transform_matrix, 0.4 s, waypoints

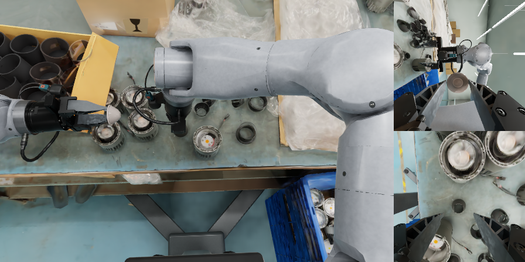R 404 39 76, 0 7 -100, 100 -1 0, 57. L 351 188 234, 0 -100 0, 0 0 100, 44. Camera 101 -1 777, 36 -1 -93, -4 -100 0
right matrix: 0.006 1.000 0.004 0.404 0.998 -0.006 0.070 0.039 0.070 0.004 -0.998 0.076; gripper: 0.057
left matrix: 1.000 0.000 0.002 0.351 0.002 -0.002 -1.000 0.188 0.000 1.000 -0.002 0.234; gripper: 0.044

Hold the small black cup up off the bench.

right matrix: 0.007 1.000 -0.001 0.402 1.000 -0.007 0.023 0.038 0.023 -0.001 -1.000 0.063
left matrix: 1.000 -0.001 0.002 0.351 0.002 -0.005 -1.000 0.188 0.001 1.000 -0.005 0.234; gripper: 0.000
